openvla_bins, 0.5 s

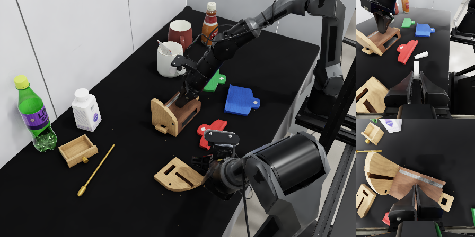R 5 -49 1071, -54 67 52, 21 -49 85, 0. L 114 104 937, 13 -11 99, 99 12 -12, 13. Camera 787, 0 -70 -72

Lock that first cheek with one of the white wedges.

128 128 128 128 128 128 0 94 112 124 127 101 93 0
